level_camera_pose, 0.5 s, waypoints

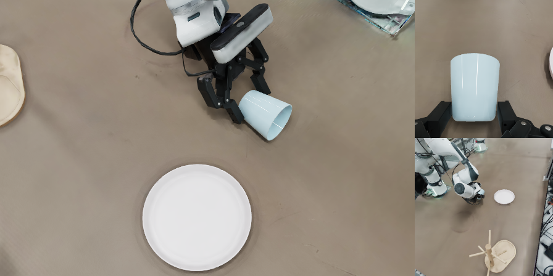R 82 607 377, 46 79 -41, -67 1 -74, 60. Camera 636, -1 89 45, 100 1 0
R521652344546579459433501426060

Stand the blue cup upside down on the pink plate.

R520651344546579459433500426020
